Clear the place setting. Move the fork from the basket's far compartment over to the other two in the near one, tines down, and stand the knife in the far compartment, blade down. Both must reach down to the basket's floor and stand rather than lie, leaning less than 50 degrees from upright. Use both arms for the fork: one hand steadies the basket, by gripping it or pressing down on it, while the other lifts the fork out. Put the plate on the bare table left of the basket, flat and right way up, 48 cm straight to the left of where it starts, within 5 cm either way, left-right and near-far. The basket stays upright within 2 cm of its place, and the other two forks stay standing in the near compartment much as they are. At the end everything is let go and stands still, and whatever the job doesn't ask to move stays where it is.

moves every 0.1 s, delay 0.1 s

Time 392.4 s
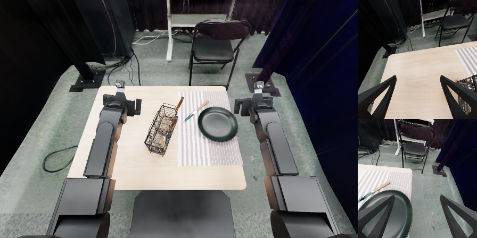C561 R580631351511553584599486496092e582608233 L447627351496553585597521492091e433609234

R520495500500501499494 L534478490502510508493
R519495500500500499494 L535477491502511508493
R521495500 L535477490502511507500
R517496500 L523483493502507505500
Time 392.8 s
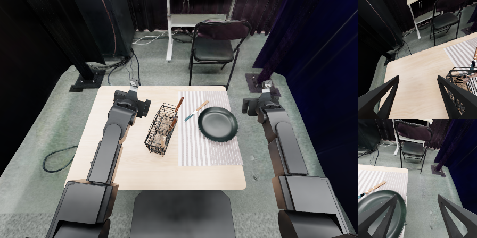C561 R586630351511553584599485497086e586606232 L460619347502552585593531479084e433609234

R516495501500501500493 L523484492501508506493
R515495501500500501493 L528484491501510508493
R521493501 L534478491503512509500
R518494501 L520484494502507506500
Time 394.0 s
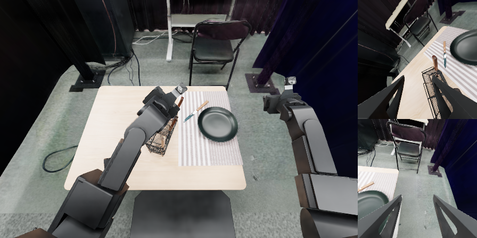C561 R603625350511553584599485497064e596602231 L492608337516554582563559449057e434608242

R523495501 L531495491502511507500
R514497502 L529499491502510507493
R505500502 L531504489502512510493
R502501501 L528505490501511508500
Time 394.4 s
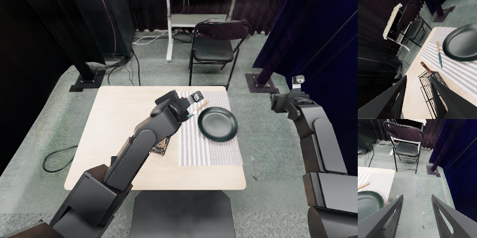C561 R608624350512553584599484496060e599600231 L503609332523555580546567441045e434607246

R502501501 L526510491501510508493
R502500501 L527518490501512510493
R502500501 L526518489499511508500
R502500501 L521521489500509508493
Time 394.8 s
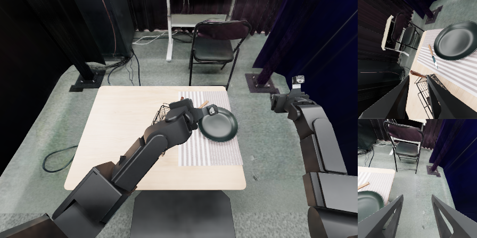C561 R608624350512553584599484496060e599600232 L513614327528557577529572436037e435607250

R502500501 L522523490501510510493
L523526487499511509500
L521527488500510509495
L519529488501510509495
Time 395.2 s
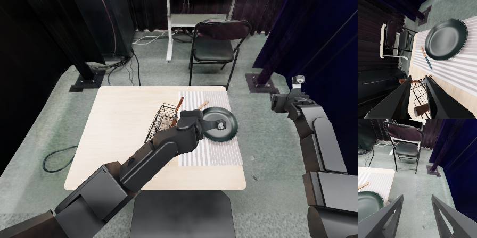C561 R608624350512553584599485496060e599600232 L521624322531559574510576436026e436606252

L520532485499511509500
L518533486499511510500
L517532488500510510500
L518534487500510510500
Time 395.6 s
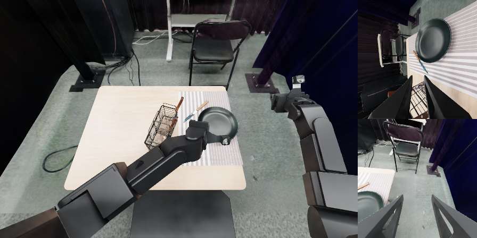C561 R608624350512553584599485495060e599600232 L526636317534563570490576436025e438606255

L514523490500507506500
L513520491500506505500
L512518493501506505500
L513520491500507505500
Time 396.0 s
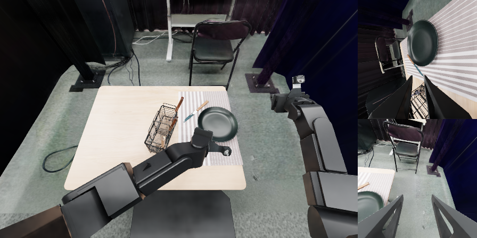C561 R608624350512553584599484495060e599600232 L530645313535566567479575437025e439606256

L512517492500506504500
L509512496500504504500
L509509497500503503500
L509506497501503502500
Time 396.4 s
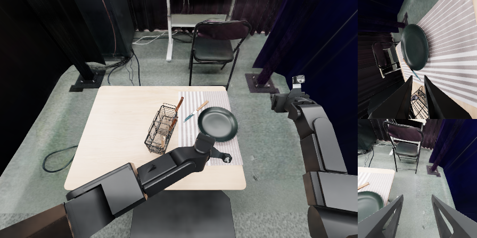C561 R608624350512553584599484495060e599600232 L532649311535567565473574439025e441605257

L508507497501503502500
L507507497500503502500
L508506497500503502500
L509505498501503502500
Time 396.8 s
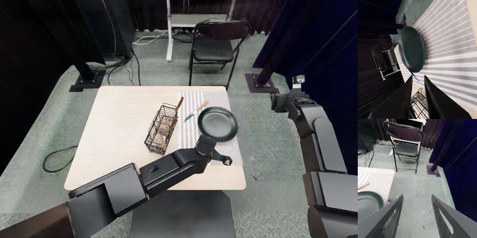C561 R608624350512553584599484495060e599600232 L533652310536568564469573440025e442605258

L508504498
L506502499
L505500500
L505499500
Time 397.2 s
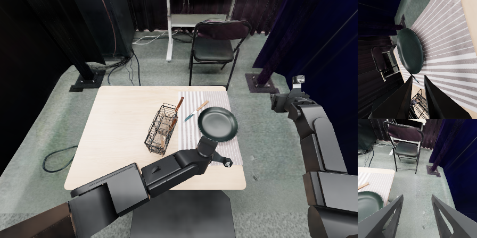C561 R608624350512553584599484495060e599600232 L534653309536568564468573440025e443605258

L505499500
L504499500
L502500500
hold
hold
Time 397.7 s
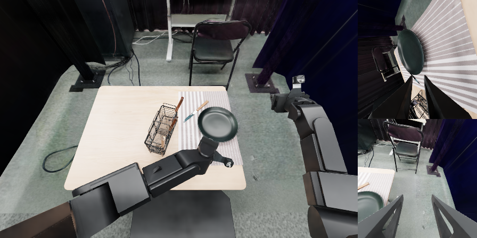C561 R608624350512553584599484495060e599600232 L534653309536568564467573440025e444605259

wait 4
L501504503
L502509505
L502521511
L503530515
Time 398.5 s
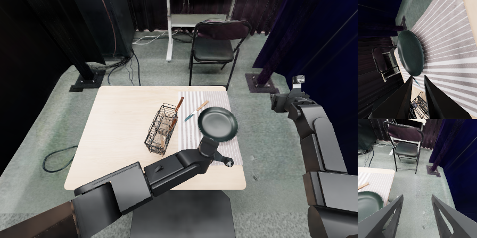C561 R608624350512553584599484495060e599600232 L537656311538567564469575441025e446605260

L499524511499500503500
L499521510498500503500
L502519512
L502517512
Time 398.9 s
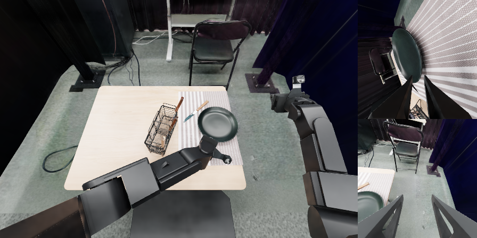C561 R608624350512553584599484495060e599600232 L538664316538568563468574441025e450604262

L502514510
L501512509
L501511509
L501508507
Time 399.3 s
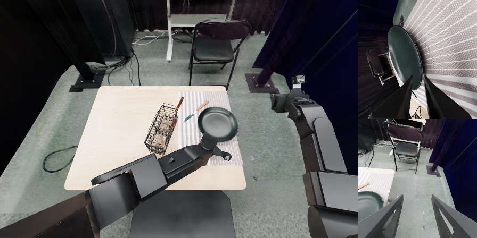C561 R608624350512553584599484495060e599600232 L540668320537568563467573441025e455603265

L500507506
L500505506
L501505507
L502504507
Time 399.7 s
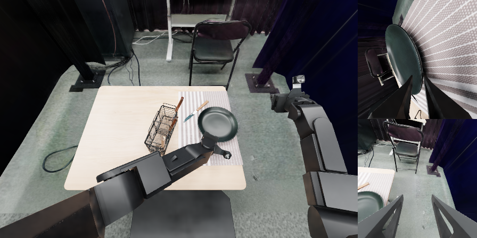C561 R608624350512553584599484495060e599600232 L541670322537568563467573440025e458603267

L501504505
L499503503e502496507
L498501502e500497506
L497500502
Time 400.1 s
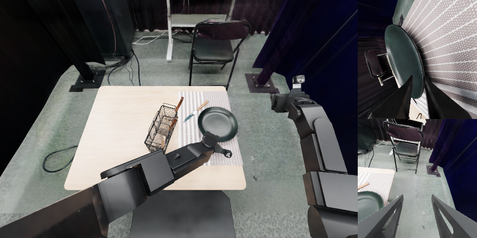C561 R608624350512553584599484495060e599600232 L542671323537568563467573440025e460602268

L496501502
L496501502
L496501502
L496501502
L497500502
L498500501
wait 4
L498500501500500501495
L498501500500500501495
L498501500501500500493
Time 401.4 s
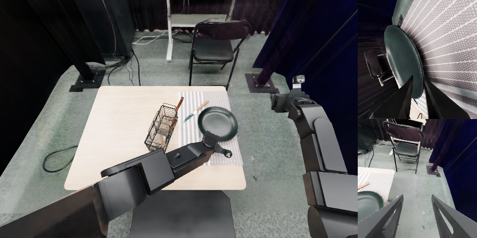C561 R608624350512553584599484495060e599600232 L542671323536569563466573440020e460601269

L498501500
L497503498500500500493
L497503497499500501495
L497503497499500501487
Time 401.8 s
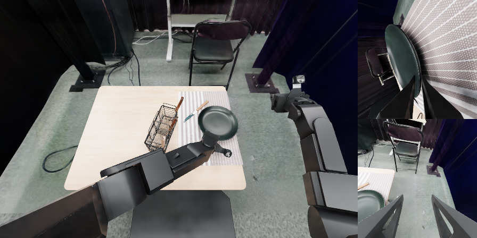C561 R608624350512553584599484495060e599600232 L541671323536568564467573441011e460601269

L499502497500500500490
L499502498500500500493
L499502497499500500493
L500502497499500500493
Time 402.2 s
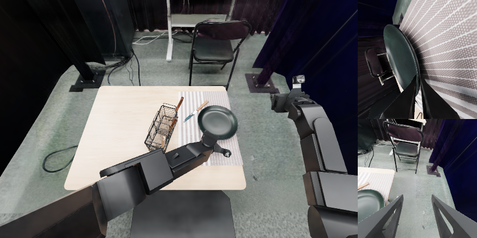C561 R608624350512553584599484495060e599600232 L541671323536568564467573441009e459601269

L500496497
L499490497
L500482499503500498493
L502478500506500496493
L507474499508500494493e490500500
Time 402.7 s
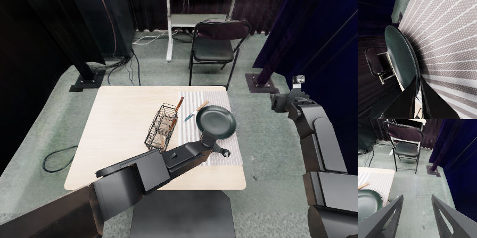C561 R608624350512553584599484495060e599600232 L537668323534566567467575442008e455602268

L512470499509501493493e492500500
L514477499505503494493
L513482501503502495493
L510489501502501497493
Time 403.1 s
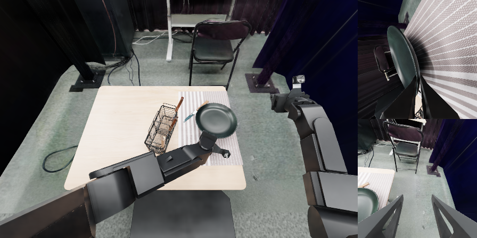C561 R608624350512553584599484495060e599600232 L539664322537562569469579446008e453602268

L509490501
L508490501
L509490501
L508491501
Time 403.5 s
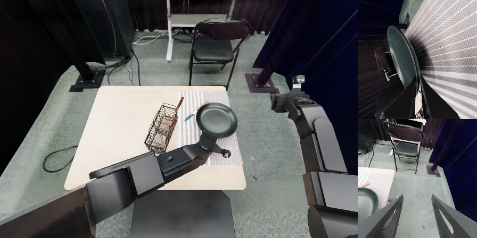C561 R608624350512553584599484495060e599600232 L539663323538561570470579447008e453602268

L505494501
L503496501
L502497500
L502498501
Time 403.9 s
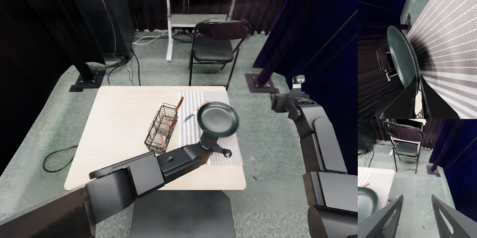C561 R608624350512553584599484495060e599600232 L540662323538560570471580447008e453602268

hold
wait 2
L501503501499500500493
L501507500
L500515501498500501493
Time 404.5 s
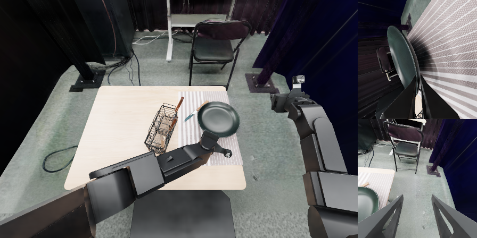C561 R608624350512553584599484495060e599600232 L540663323539560570471580447008e453602268

L500520500497500502493
L502519499497500502493
L504511499
L504509499497499502493
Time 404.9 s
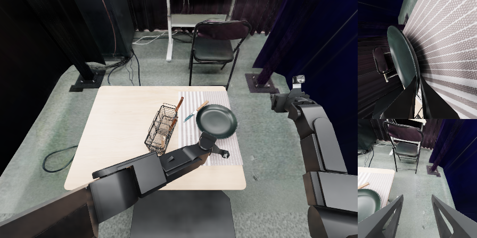C561 R608624350512553584599484495060e599600232 L539669323538563568469578445008e455602268

L504508500496499502493
L505505500497500500493
L503506500497500500493
L500510499496499502493
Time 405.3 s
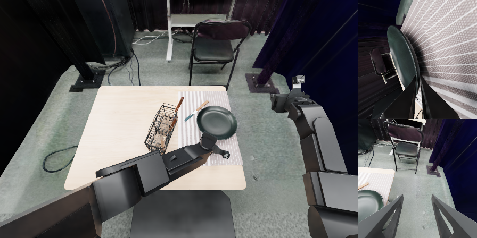C561 R608624350512553584599484495060e599600232 L540670323538564567468577444008e457602269

L501508500496499502514
L500508498496499502500
L498508497496498501506
L498508497496498501500
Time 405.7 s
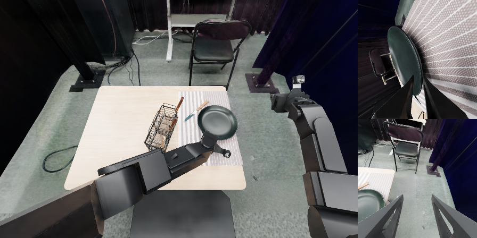C561 R608624350512553584599484495060e599600232 L541670323538566565467575443019e458601270

L499508499496498501500e504497505
L499508500497498501500e505496506
L499508501
L499511498
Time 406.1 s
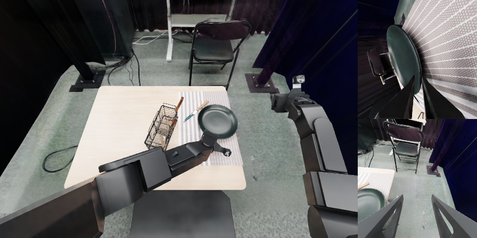C561 R608624350512553584599484495060e599600232 L541670325537566565468575442015e459600271

L499511495497500502500
L499509495497500501500
L498509495
L497509495498499502500
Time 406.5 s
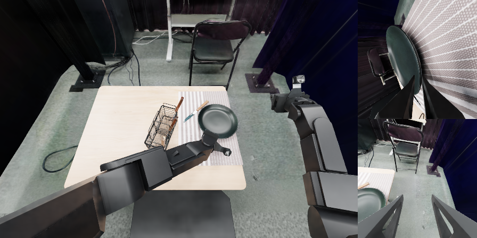C561 R608624350512553584599484495060e599600232 L542670325537566565468575442015e460600272

L497509495498499502500
L498508495
L498507496
L498505496
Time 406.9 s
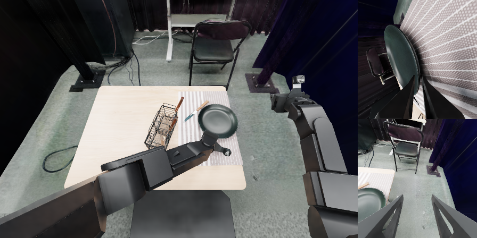C561 R608624350512553584599484495060e599600232 L541672325536567565467574441015e460600272

L500503497
hold
hold
hold
hold
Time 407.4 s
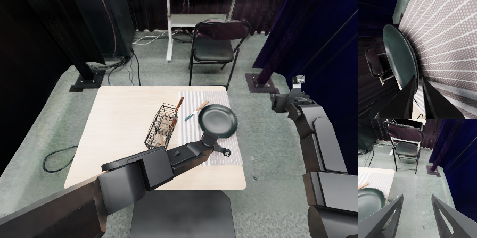C561 R608624350512553584599484495060e599600232 L541672325536568564467574441015e461600272

hold
L500500500
L500499501
L502497503
L503496505
L504498505
L503499508
L502500510
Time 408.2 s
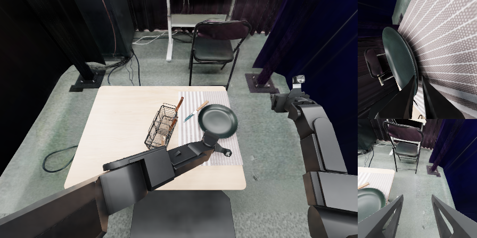C561 R608624350512553584599484495060e599600232 L543672325536568564467573440015e462599272

L501501510
L500499508
L499498506
L499498505
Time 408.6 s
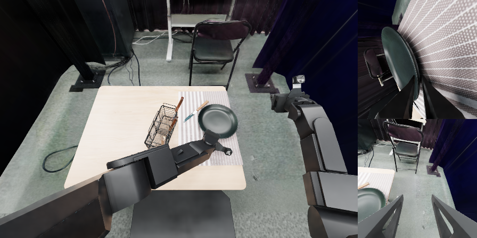C561 R608624350512553584599484495060e599600232 L543673326536568564467573440015e464599273

L499498505
L499497505
L499497505
L500497504
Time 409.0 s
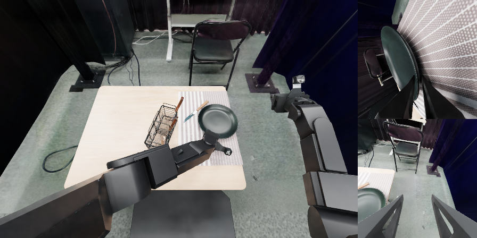C561 R608624350512553584599484495060e599600232 L543673326536568564467573441015e464599273

L500498503
L500499502
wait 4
L499501500
hold
L499501500499500500495
L499501499499500500495
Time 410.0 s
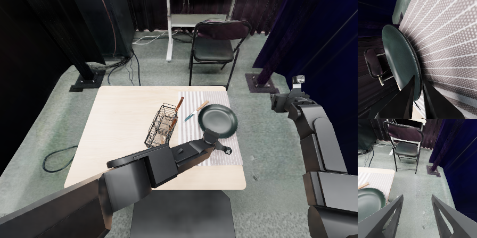C561 R608624350512553584599484495060e599600232 L543673327536568564467573440012e464598273

L499501500500500500488
L500500500500500500491
L500500500500500500492
L500500500500500500492
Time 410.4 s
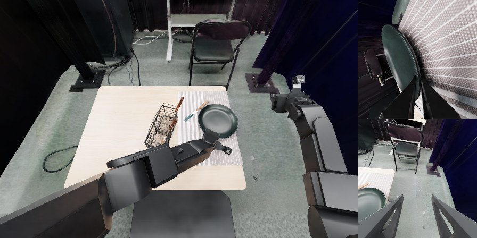C561 R608624350512553584599484495060e599600232 L543673327536568564467573440010e464598273

L500500500500500500492
L500494500
L500488499
L500482500503500498492
L500477502506500495492
L497477501507500495492
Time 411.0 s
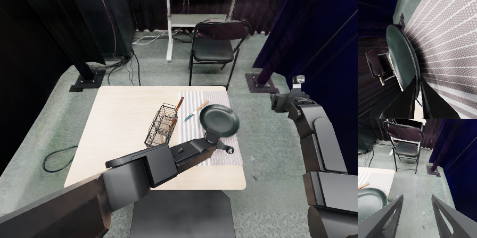C561 R608624350512553584599484495060e599600232 L544668327536567565468575442009e462599273

L499475500508501495493e482500501
L504480498506502496493e489499502
L507486498503503497493
L504490501502502498493
